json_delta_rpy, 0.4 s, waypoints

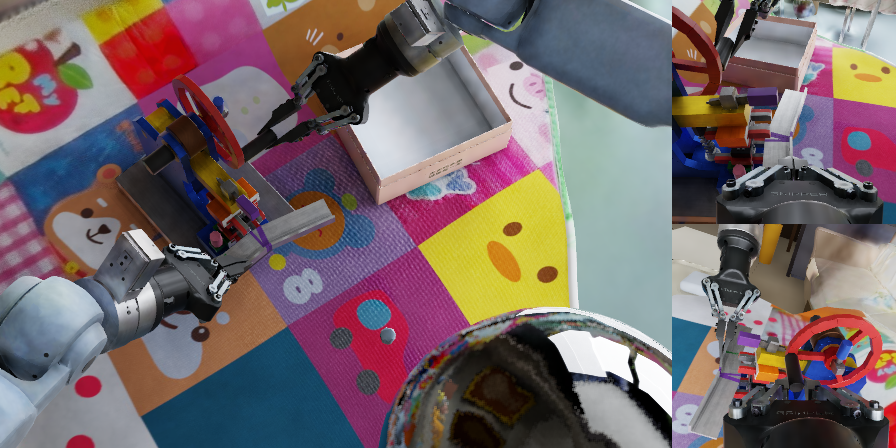R 525 -37 171, 1 87 -50, 94 15 29, 18. L 418 41 100, 22 -67 -71, -95 -32 0, 3. Camera 33 93 1113, 35 -15 -92, -40 -92 0

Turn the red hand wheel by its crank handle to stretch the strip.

{"right": {"position": {"x": 0.0, "y": 0.0, "z": -0.1}, "grip": 0.00}, "left": {"position": {"x": -7.5, "y": -1.2, "z": 1.2}, "rotation": {"roll": -0.2, "pitch": 0.3, "yaw": 0.0}, "grip": 0.00}}
